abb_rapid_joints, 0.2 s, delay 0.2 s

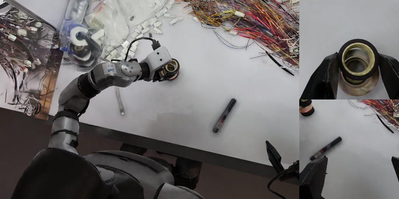R joints 25 -48 -63 -10 25 40 85, 164 -342 148, 69 43 -58, 48 -87 -8, 80. L joints -64 36 -46 -5 -68 65 10, 320 -23 57, 38 -56 -74, -82 -57 1, 48. Camera 173 -157 708, 5 27 -96, 19 -95 -26
T_ROB_R: MoveAbsJ [24.9,-48.4,-63.0,-10.4,24.7,39.9,84.7], vmax, fine, tool0;
T_ROB_R: g_MoveTo 79.8;
T_ROB_L: MoveAbsJ [-64.3,36.3,-45.8,-5.2,-68.0,65.1,9.7], vmax, fine, tool0;
T_ROB_L: g_MoveTo 47.5;

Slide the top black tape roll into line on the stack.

T_ROB_L: MoveAbsJ [-63.1,39.3,-43.4,-9.7,-71.0,67.0,11.7], vmax, fine, tool0;
T_ROB_L: g_MoveTo 35.9;
